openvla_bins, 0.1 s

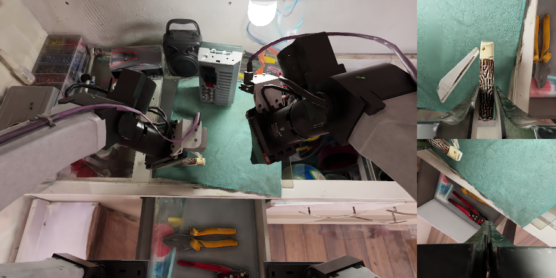R 94 36 465, -42 22 88, 84 -29 47, 0. L -69 49 547, 65 34 68, -1 90 -43, 18. Camera 568, 0 -41 -91

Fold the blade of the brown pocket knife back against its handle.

138 129 124 130 133 131 0 128 129 131 128 129 129 0
